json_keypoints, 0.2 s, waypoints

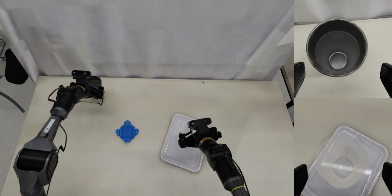R 336 -228 191, 59 13 -80, 22 -98 0, 99. L 554 228 161, 59 -8 -80, -14 -99 -1, 99. Camera 64 -37 992, 47 0 -88, 1 -100 1
{"right": {"points": [264.8, -243.0, 286.1, 323.0, -169.7, 190.4, 348.7, -285.6, 191.0]}, "left": {"points": [483.0, 237.2, 257.4, 546.3, 169.2, 161.0, 562.5, 286.9, 161.8]}}

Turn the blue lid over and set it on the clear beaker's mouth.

{"right": {"points": [253.2, -244.6, 309.5, 310.2, -170.7, 213.4, 336.5, -286.9, 213.5]}, "left": {"points": [457.4, 226.7, 253.9, 510.2, 157.0, 152.4, 533.0, 273.7, 153.8]}}
